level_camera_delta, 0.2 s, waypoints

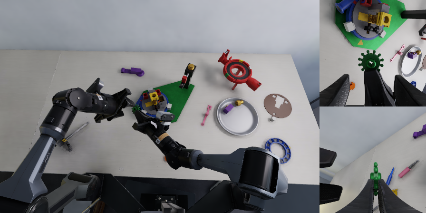R -81 663 278, -63 16 76, 54 79 29, 5. L -123 615 279, 50 82 27, 72 -57 39, 52. Camera 871, 0 91 42, 100 0 0

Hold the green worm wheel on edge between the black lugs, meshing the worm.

R524541521517508463495 L500500500500500500501
